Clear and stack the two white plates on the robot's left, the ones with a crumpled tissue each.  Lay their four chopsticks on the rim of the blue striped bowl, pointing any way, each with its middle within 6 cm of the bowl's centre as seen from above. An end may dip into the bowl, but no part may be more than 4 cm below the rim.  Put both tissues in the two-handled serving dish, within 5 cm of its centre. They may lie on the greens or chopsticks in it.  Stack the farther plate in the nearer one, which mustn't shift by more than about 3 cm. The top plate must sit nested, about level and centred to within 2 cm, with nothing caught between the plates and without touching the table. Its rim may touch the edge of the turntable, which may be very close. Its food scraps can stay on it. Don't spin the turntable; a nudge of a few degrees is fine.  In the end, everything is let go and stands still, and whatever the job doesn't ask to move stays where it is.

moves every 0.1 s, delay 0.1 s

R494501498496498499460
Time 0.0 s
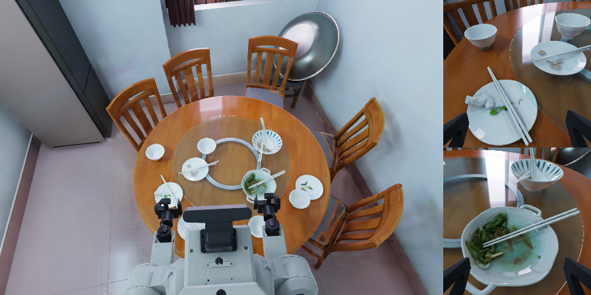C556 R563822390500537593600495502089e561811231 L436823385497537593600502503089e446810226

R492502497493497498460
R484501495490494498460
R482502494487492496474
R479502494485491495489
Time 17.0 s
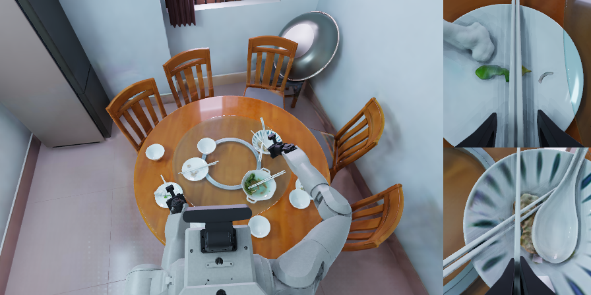C556 R580839474462574556583500555005e620764343 L434861400470579554587500550037e451820263

R499506500 L499508500
R499505500 L499505501
R499502501500500500516 L498503501501500501463
R499500501500500500516 L498500501501500501463
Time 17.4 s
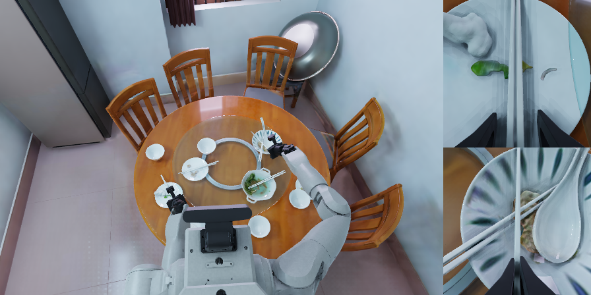C556 R580841474462574556583501556007e620764343 L434864400470579554587499550022e451820263

R500500501500500500513 L499500500500500501478
L500500500500500500489
L500500500500501500489
L499500500500500501490
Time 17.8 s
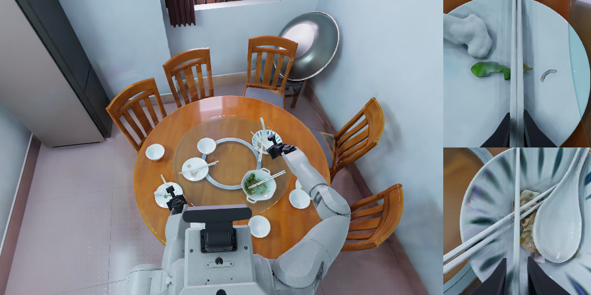C556 R580841474462574555583501556020e620764343 L435864401469578554587499550011e451820263

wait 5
R500494500 L499491500
R500489500 L499481500
R500485499500500500520 L503471502500504499490
R501482499500500500520 L507463506501508499490
R504487500500500500510 L504474505501505500490
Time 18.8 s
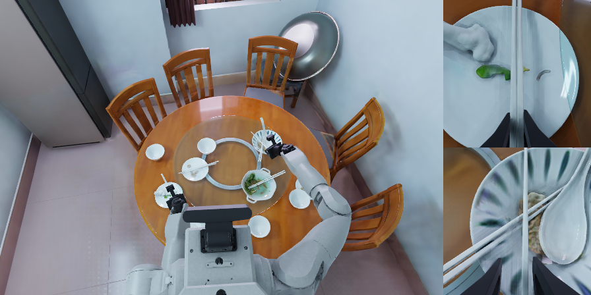C556 R578838473462575554582501557038e621763342 L436856400472579554589500546011e450820263

R502484499501499500500 L507483507501510500490
R497480496500498500500 L513486509500516500490
R490479492500496500500 L512485510500519501490
R486480491501494500500 L509483512501519501490
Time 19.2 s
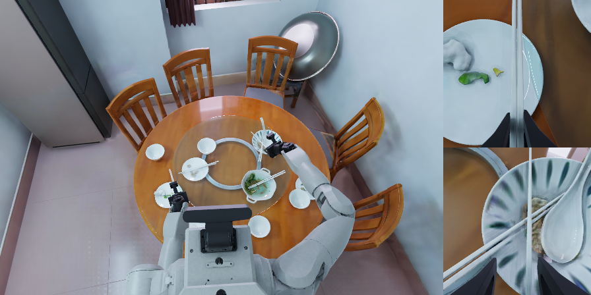C556 R576832471460575553581501559039e624761341 L443851402484580558596499527011e441819264

R479485486500491500500 L508485513501519501490e432492519
R476489484500489500500 L507487512501520502490e424486524
R475492483500489500500 L510487513501522501490e422481528
R475493483500489500500e503501495 L511486513501524501490e421475533
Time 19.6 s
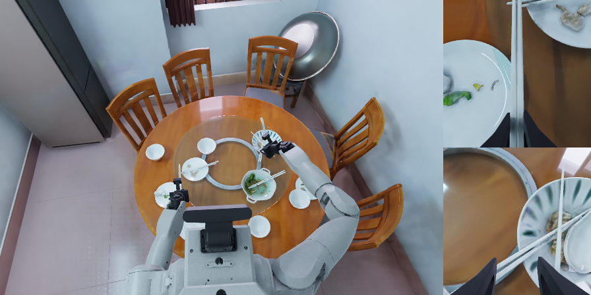C556 R566828465452575547571502570039e626759340 L447848406498579561600498506011e422817269

R474492483501489500500e502502495 L510485514501526502490e419469539
R474494483501490500500 L510484515501527502490e419463544
R473498480499489500500 L510484515501528502490e421457548
R475497481499489500500 L510484515501529502490e424452552
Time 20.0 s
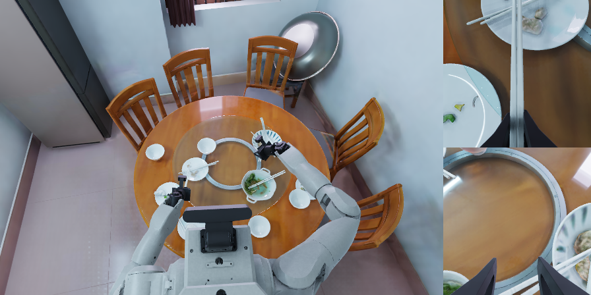C556 R555826457445574538559502581039e627759340 L454844409514579560598498480011e402809278

R475493484501489500500 L508484516501529502490e429448554
R474490485501489500500 L507483516501529502490e437445555
R474490485501489500500 L505482518501528502490e446445555
R474491486501489500500 L505481519502528502490e455447553
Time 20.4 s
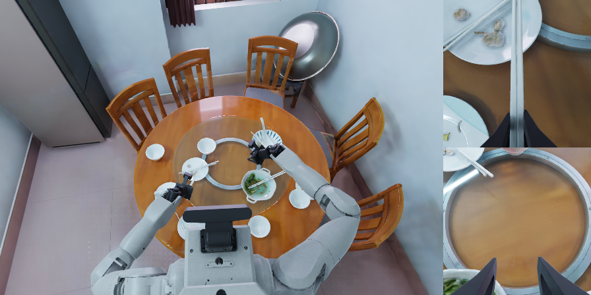C556 R545824450440574530546501589039e626758340 L460842411530579554589497454011e385798290

R472494484500489500500 L506481519502528502490e464449552
R471494483500489500500e495505503 L508481518502529501490e471452551
R468492483501488501500e494505503 L509481519502530501490e478454550
R468493483501489501500 L510480520502530501490e485457550
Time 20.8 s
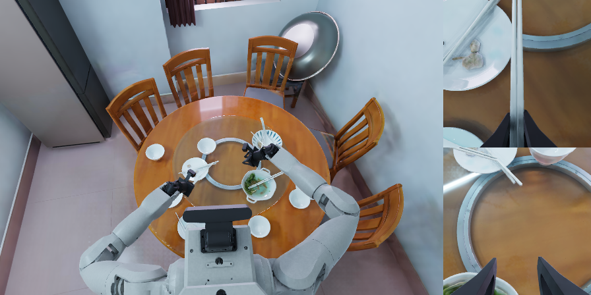C556 R535821443436574521531500595039e625758342 L465839414543578545573498432011e377787303

R470497481500489500500 L511479520501530501490e491460550
R470495482500488500500 L512479520501531501490e496463549
R469493483500488500500 L514478520502531501490e502467548
R468490485501489501500 L515478521502531501490e507470547
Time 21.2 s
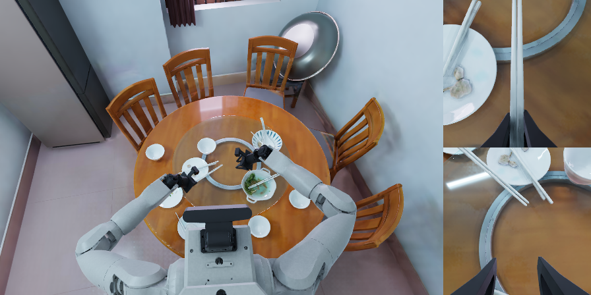C556 R524822434434575509515502599039e623758344 L469836417554578531552498415011e375778314

R469491485501489501500 L515478521502530501490e512475545
R474494485500490500500 L514479520502526501490e514480541
R481496489500493500500e492505504 L515481517502519501490e514486532
R485498493501495501500e493507502 L516484516502515500490
